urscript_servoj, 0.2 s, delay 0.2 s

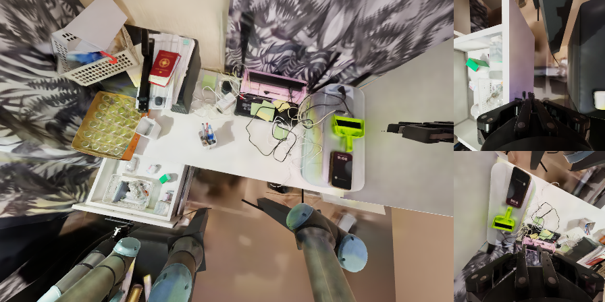R joints 46 -126 111 -95 -70 -41, 378 -362 426, 47 2 -88, -2 100 1, 28. L joints 148 -68 152 -181 -112 -13, 143 590 -53, 35 -13 -93, -87 32 -38, 0. Camera 320 119 720, 18 -10 -98, -15 -99 7
servoj([0.7963, -2.2071, 1.9337, -1.6668, -1.2280, -0.7150]) # right
rq_move(173) # right
servoj([2.5750, -1.1833, 2.6614, -3.1504, -1.9569, -0.2290]) # left
rq_move(255) # left

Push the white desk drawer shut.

servoj([2.4805, -1.1643, 2.6739, -3.2183, -1.9465, -0.3295]) # left
rq_move(254) # left
